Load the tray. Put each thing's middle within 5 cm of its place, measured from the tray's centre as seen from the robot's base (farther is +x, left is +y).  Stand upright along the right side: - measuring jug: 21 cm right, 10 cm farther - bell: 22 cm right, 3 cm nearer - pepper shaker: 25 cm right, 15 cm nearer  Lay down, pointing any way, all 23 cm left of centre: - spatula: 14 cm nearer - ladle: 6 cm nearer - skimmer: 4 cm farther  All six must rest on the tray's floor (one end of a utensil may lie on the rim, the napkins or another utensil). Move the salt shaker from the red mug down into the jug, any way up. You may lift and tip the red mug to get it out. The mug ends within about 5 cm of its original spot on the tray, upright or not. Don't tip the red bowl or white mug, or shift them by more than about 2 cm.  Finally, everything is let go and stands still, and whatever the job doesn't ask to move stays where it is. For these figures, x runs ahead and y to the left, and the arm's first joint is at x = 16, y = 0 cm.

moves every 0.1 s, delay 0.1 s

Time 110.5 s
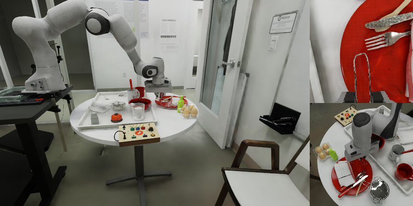C520 R507593527504599510599497487016e424469485

R468483499
R467485499
R468486499500498500500
R467486499
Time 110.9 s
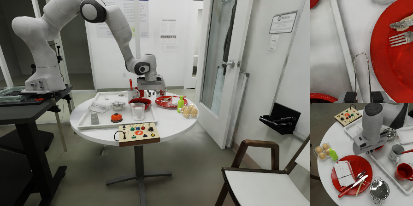C520 R494588526504599510599497489016e421456483

R468487499e489473505
R467488500500498499500e488474507
R467489501
R467489502
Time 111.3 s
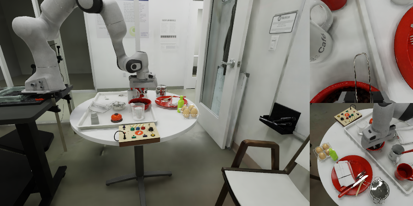C520 R480584526503599510600498491016e417446484

R467490500500498499500
R466491502
R466492504
R467493505500498499500
